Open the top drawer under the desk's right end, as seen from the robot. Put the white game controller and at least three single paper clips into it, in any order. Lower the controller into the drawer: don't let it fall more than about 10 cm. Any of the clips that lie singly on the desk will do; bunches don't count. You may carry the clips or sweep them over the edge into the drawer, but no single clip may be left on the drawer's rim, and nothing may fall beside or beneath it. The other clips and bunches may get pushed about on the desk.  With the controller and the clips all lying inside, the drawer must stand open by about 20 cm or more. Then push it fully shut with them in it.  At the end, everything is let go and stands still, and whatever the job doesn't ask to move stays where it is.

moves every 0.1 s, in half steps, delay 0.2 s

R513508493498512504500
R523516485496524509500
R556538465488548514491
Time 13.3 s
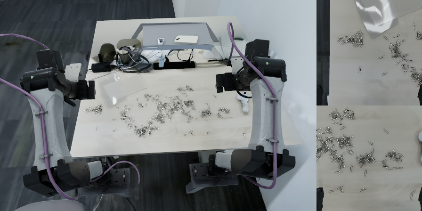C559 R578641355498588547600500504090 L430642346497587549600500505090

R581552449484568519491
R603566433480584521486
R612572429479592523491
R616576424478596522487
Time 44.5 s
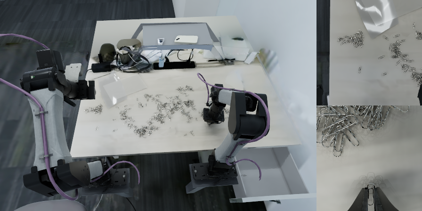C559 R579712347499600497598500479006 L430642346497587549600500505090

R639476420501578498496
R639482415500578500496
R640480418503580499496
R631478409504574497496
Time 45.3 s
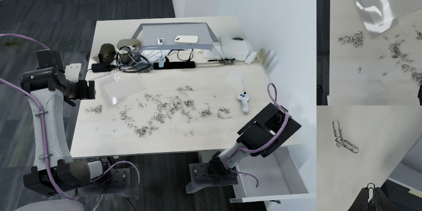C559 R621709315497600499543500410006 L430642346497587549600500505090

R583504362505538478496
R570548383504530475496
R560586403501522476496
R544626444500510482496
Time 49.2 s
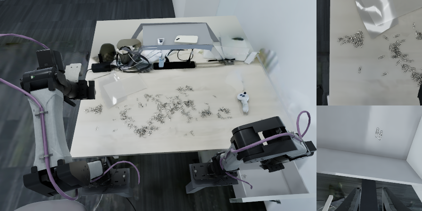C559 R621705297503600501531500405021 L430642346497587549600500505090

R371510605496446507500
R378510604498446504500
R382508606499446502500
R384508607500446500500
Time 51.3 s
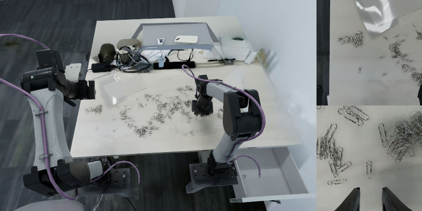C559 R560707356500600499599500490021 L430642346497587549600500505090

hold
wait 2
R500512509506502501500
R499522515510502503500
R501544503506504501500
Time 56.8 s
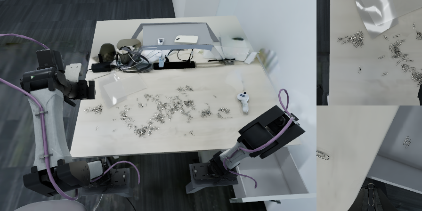C559 R625709308497600500535501406006 L430642346497587549600500505090

R566528370502532479496
R553570395501522480496
R551602420500514482496
R537632458498504486496
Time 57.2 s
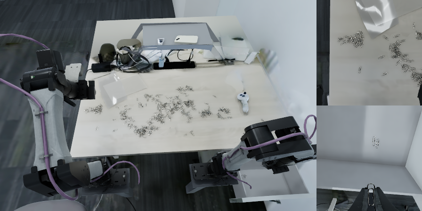C559 R632717284501600501509501400006 L430642346497587549600500505090

R535642479498500486496
R533640492498500486496
R531636496498500486496
R530614497498500486496
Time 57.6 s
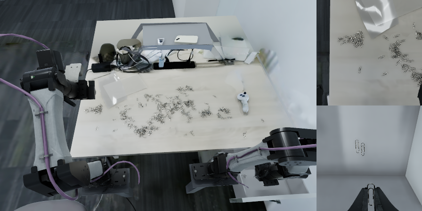C559 R628742281495600501507501400006 L430642346497587549600500505090

R529594496499502488496
R533562496499502488496
R536540496499502488496
R539516497500502487496
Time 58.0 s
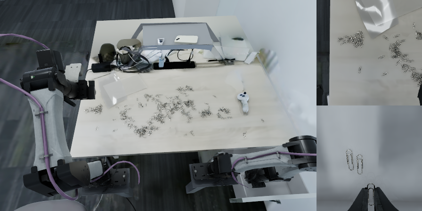C559 R625758281493600501507501400006 L430642346497587549600500505090

R533504496499502488496
R526500497499502493496
R520498496
R517498497500500496516
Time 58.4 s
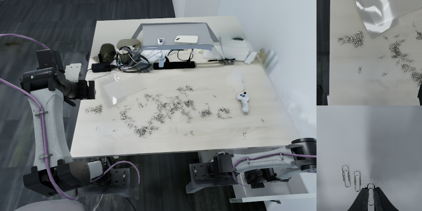C559 R628760281497600501506501400006 L430642346497587549600500505090

R517498497500500496516
R514498498499500497512
R510500498
R505500498
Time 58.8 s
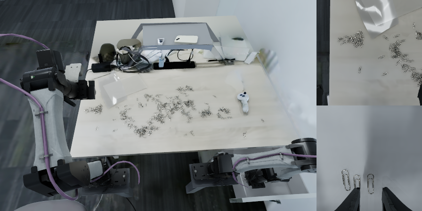C559 R630760281498600501506501400021 L430642346497587549600500505090

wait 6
R496500500
hold
hold
hold
R481484502501500507500
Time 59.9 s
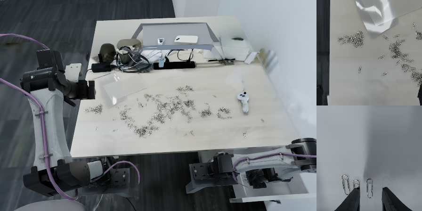C559 R630760281499600501506501400021 L430642346497587549600500505090

R463468502501498516500
R459426502501496516500
R468384502502494514500
R481350502501494507500
R484336501501494507500
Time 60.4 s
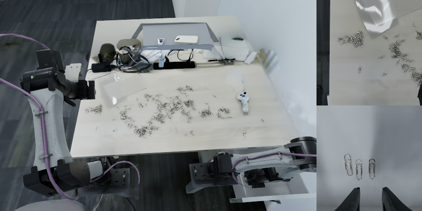C559 R627749281493600501507501400021 L430642346497587549600500505090

R477336506500494509500
R476336512502494510500
R492346543503482504500
R502356568504470497500
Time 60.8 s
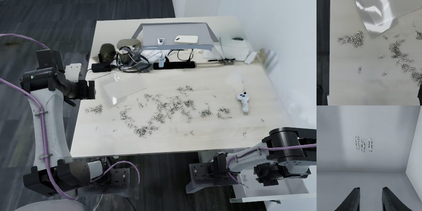C559 R629726281496600501508501400021 L430642346497587549600500505090

R500388612504448496513
R496416637505436494513
R490448654506432496514
R492466659509430496508
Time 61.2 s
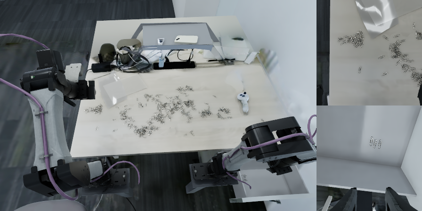C559 R631706299500600501535501406035 L430642346497587549600500505090

R495476661509432496512
R496484664509432496508
R495486665509430496512
R495484665511430496508
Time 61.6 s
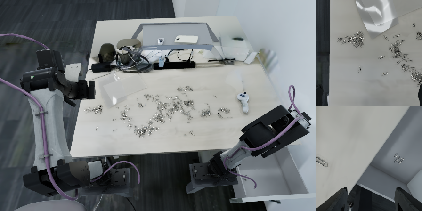C559 R631704325501600503568501426050 L430642346497587549600500505090

R498482665511430496512
R496484664510430498508
R493484660510432498511
R491484657510434498507
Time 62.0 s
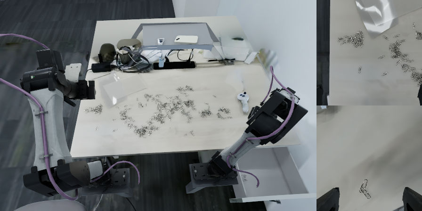C559 R631703348501600506587502451064 L430642346497587549600500505090

R490486636510444498508
R490486618508452497505
R490488582507464499500
R491490558507474499500
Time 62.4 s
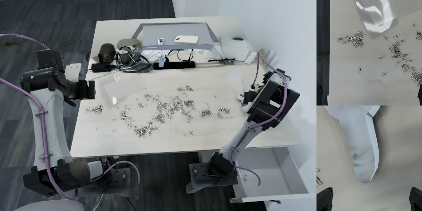C559 R632702373502599510598501480075 L430642346497587549600500505090

R491490531504484500500
R492492521504490502500
R491492518504492502500
R491492518505492503500
